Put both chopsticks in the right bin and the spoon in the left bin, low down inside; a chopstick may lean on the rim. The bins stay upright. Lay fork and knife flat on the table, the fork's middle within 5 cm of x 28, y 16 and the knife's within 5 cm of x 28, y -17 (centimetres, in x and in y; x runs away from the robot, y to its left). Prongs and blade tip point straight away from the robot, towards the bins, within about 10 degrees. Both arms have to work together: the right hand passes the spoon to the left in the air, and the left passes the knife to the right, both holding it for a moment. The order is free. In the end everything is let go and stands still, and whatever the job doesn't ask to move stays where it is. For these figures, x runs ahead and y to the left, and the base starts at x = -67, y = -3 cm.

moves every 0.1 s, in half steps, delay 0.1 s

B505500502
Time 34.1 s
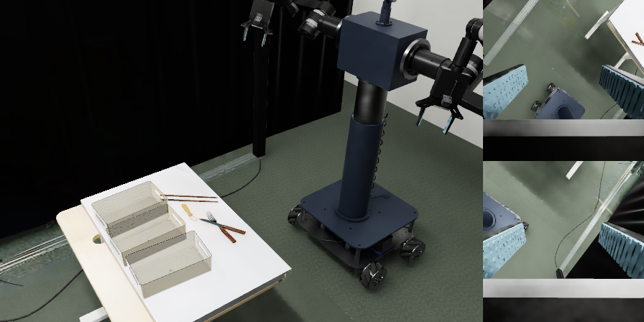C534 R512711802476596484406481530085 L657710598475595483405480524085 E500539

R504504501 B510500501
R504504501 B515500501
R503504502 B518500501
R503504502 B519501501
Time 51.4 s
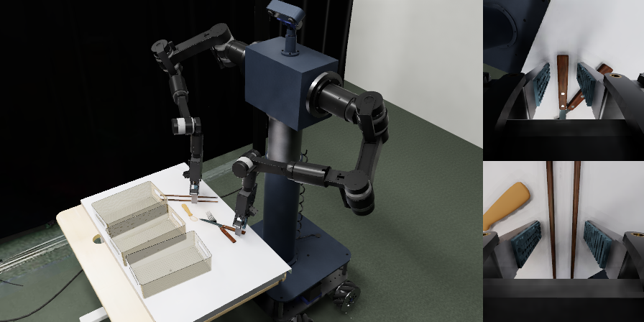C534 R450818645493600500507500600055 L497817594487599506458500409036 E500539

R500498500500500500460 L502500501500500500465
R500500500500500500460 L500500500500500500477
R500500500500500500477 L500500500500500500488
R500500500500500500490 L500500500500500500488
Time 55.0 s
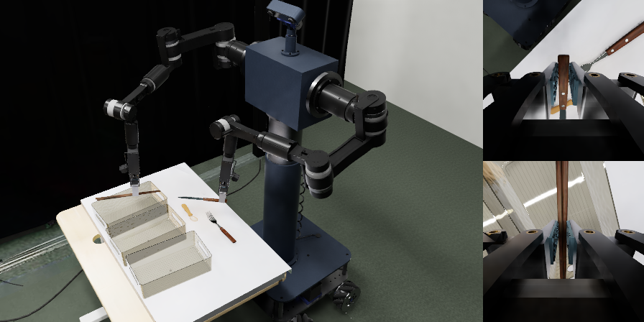C534 R394793621493600498480500598010 L479800621486599502489500401014 E500539

R499564502
R500576500
R502566501
R503552500
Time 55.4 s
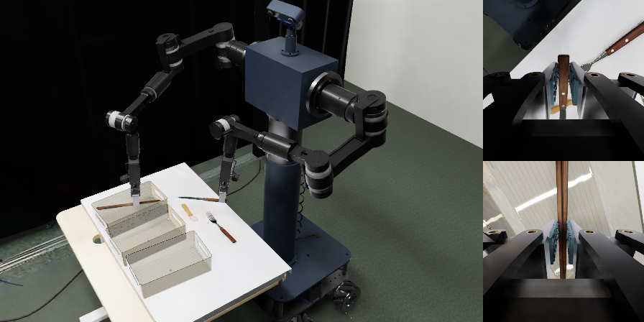C534 R393806621493600498480500598011 L479800621486599502489500401014 E500539

R503536500
R503526500
R500512500
hold
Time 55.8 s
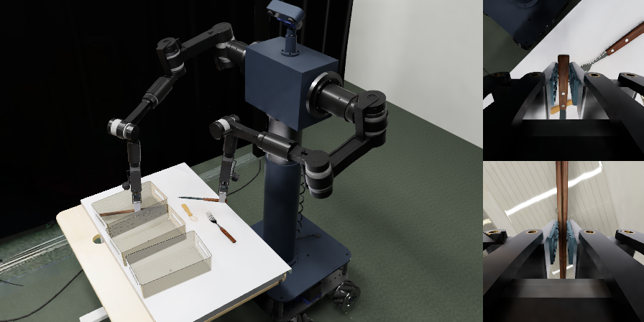C534 R393813621493600498480500598011 L479800621486599502489500401014 E500539

hold
hold
R500500500502500501528
R500500500502500501528
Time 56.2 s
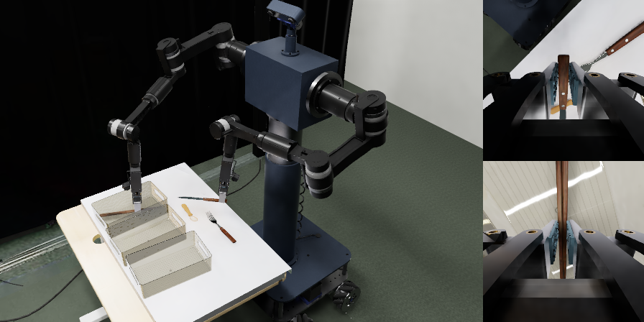C534 R393813621493600498480500598014 L479800621486599502489500401014 E500539

R500500500500500500521
R500500500500500500505
hold
hold
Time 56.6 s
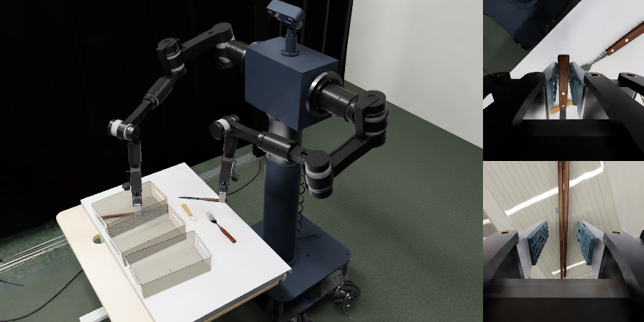C534 R393813621492600498479500598037 L479800621486599502489500401014 E500539

hold
R503480502
R506458505
R506430505
R509410507
R538410507500504497500
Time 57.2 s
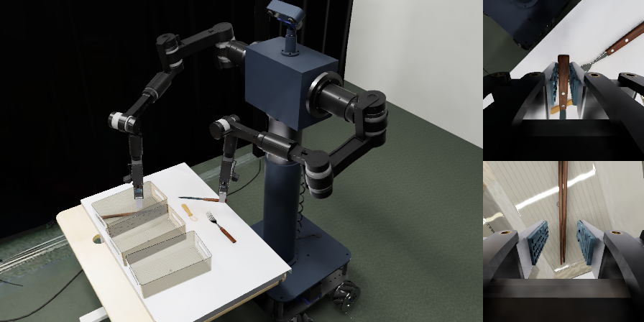C534 R396803622493600499479500598037 L479800621486599502489500401014 E500539

R566420506501508493500
R594456502500510487500
R615488498499514484500
R620500499499516484500
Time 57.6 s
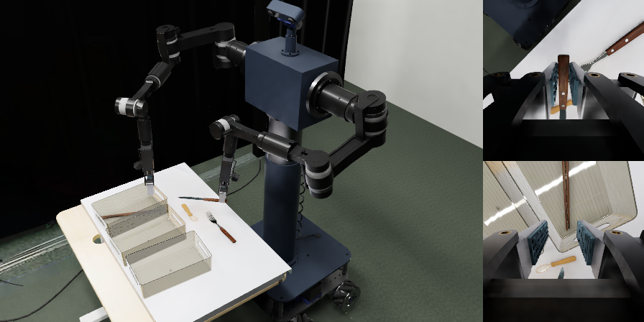C534 R413789622499600498487501599037 L479800621486599502489500401014 E500539

R620502499501516483500
R621502501501514483500
R622500499501514483500
R622500499501516483500
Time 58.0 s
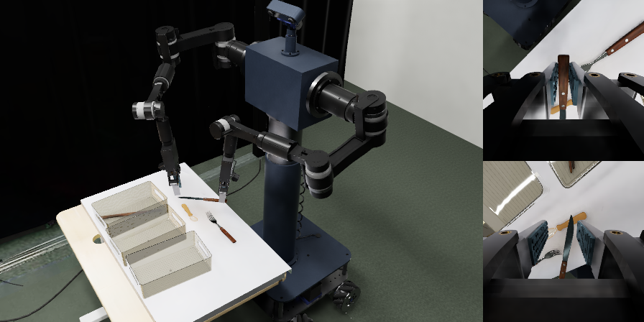C534 R439790622512599498500502600037 L479800621486599502489500401014 E500539

R622500499502516484500
R594524497501510488500
R565546498499504494500
R538548499
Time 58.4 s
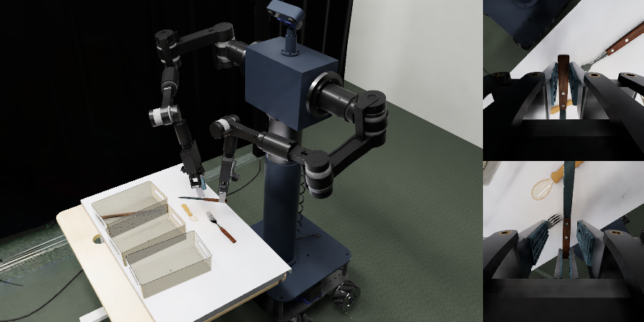C534 R461793621522598497511501599037 L479800621486599502489500401014 E500539

R517542501
R508530499
R506518499
R503508500
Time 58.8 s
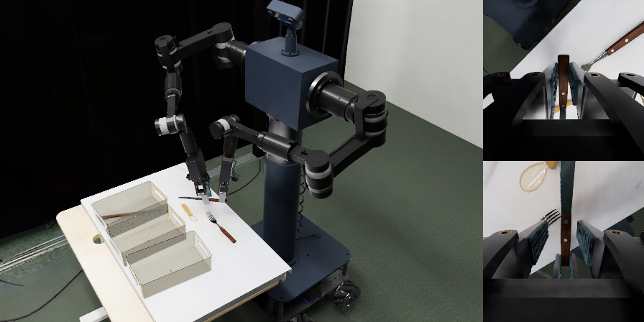C534 R465801621522597497512500599037 L479800621486599502489500401014 E500539

hold
hold
hold
R499498504500502497463
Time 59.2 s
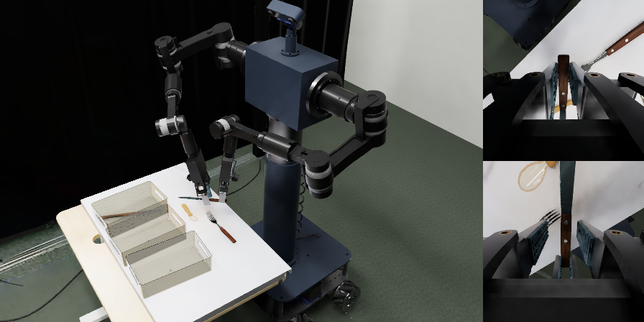C534 R465802621522597497512500599037 L479800621486599502489500401014 E500539

R498498509500502497463
R498500506500502500475
R499500502500500500488
R499500502500500500488
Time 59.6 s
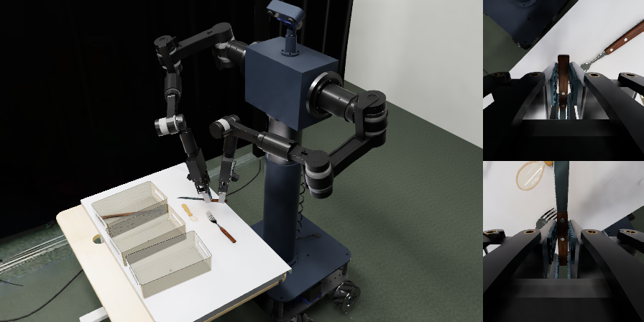C534 R465801622523597496513501599013 L478800620486599501489500401014 E500539

R500500500500500500488
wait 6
L498500499500500500526
L500500500500500500526
L500500500500500500522
L500500500500500500506
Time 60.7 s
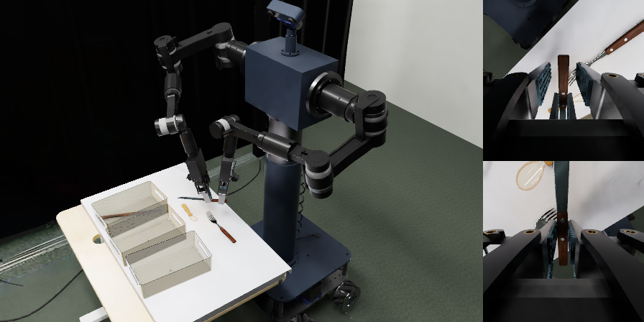C534 R465801622523597496513501599013 L478800621486599501489500401035 E500539

hold
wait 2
L503476492498506499500
L508452486498512499500
R488502526500484500490 L509482462498534496500
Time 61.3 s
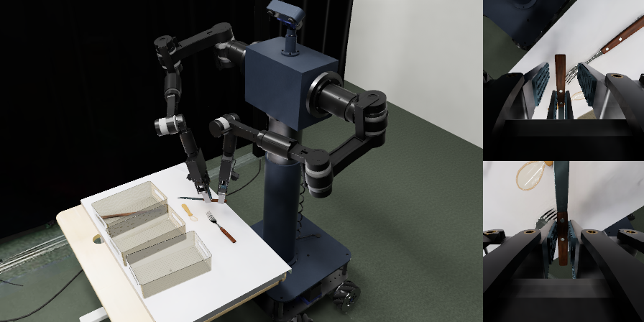C534 R465801622523597496513501599013 L479797619487599501487499401037 E500539

R475506549500468500490 L508518441495554494500
R460510570500458500490 L509530433495554491500
R454510588500448500490 L510532435495556491500
R450512593502448501490 L510532435496556492500
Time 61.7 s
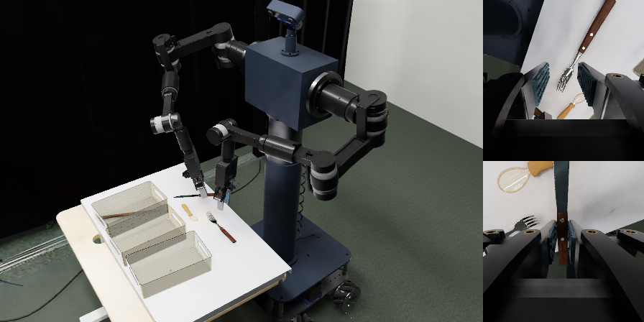C534 R459803634523597503484501599013 L481799607492600501448497415037 E500539

R449512592502448501490 L510532435496556492500
R458526576500456500490 L507526445495544494500
R466540560500466500490 L506520457495534494500
R483546532502484501490 L504512478498518496500
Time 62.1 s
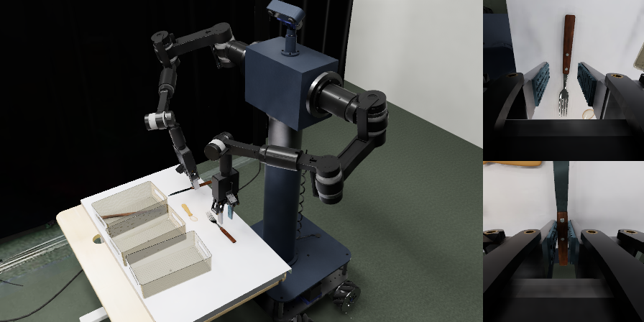C534 R450808652520597511448501586013 L483805594498600500419499442037 E500539

R497548508 L501502496
R503536500
R502522501
R500510500
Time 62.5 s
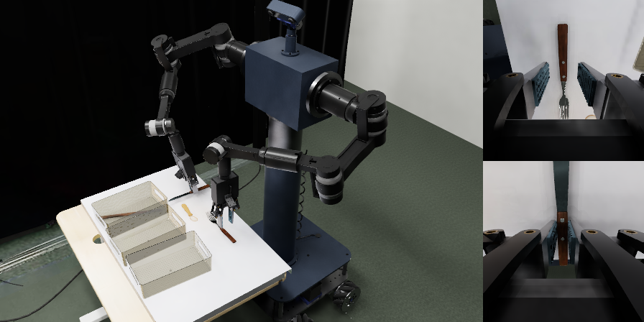C534 R448816655519597513445499584013 L483806592500600499416499445037 E500539

hold
hold
hold
R500500500500500500530 L500518500
R500500500500500500530 L502534501
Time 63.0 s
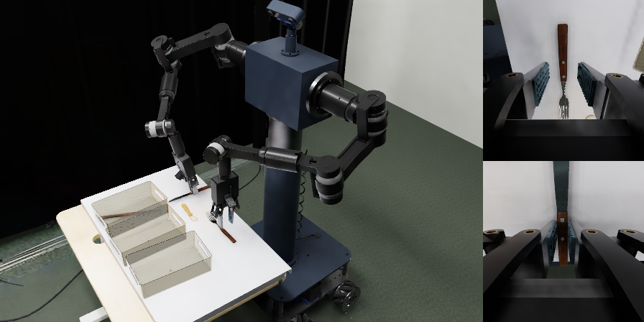C534 R448817655519597513445499584014 L483807592500600499416499445037 E500539

R500500500500500500526 L502542501500498500500
R500500500500500500507 L500548500
L502536501
L502522501
